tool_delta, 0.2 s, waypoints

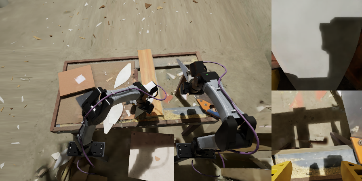R 293 775 431, 1 96 29, 100 -1 -2, 54. L 26 902 387, 6 100 7, 85 -2 -53, 92. Camera 922, -1 87 49, 100 1 0

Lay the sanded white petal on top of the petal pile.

R500500500500500500499 L499499504500500500494
